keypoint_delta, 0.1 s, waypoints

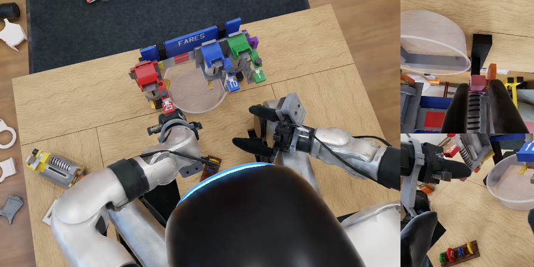R 96 611 155, -88 35 32, 45 42 79, 85. L -65 652 190, -20 78 60, -93 4 -36, 20. Camera 942, 0 97 22, 100 0 0

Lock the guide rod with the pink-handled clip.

R500499500497500498502503504 L501502493521499509484500495
